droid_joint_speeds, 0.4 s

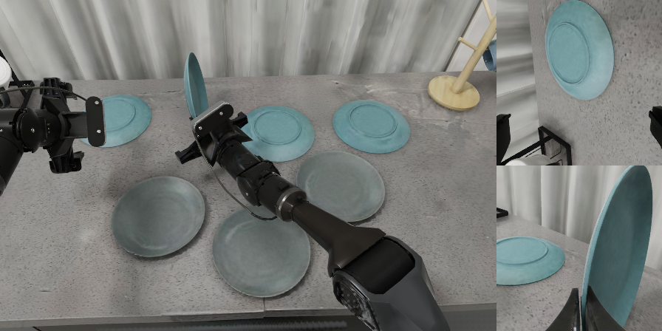R joints 32 136 -110 0 -15 -5, 571 83 106, 82 55 -12, 57 -82 11, 3. L joints -2 105 -95 -1 37 88, 521 308 151, 73 4 -68, -68 -4 -73, 98. Camera 13 -5 657, 62 -2 -78, -3 -100 0

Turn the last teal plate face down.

[0.01, -0.01, -0.03, 0.00, 0.11, 2.06, 1.00, 0.00, 0.00, 0.00, 0.00, 0.00, 0.00, 0.00]
